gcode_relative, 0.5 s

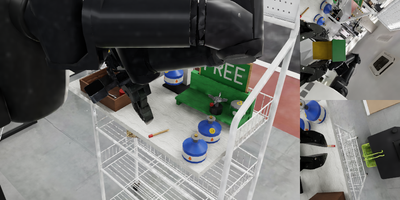R 272 -167 114, 26 -4 -96, 30 95 5, 20. L 305 -5 294, -14 -97 20, -73 24 64, 52. Camera -295 -693 720, 61 55 -57, 67 -75 0

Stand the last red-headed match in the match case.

T1 G91 G1 X-5.3 Y-7.1 Z-12.2 A-1.5 B0.4 C-1.6 S20.3
T2 G91 G1 X0.0 Y0.0 Z0.0 A0.0 B0.0 C0.0 S11.4
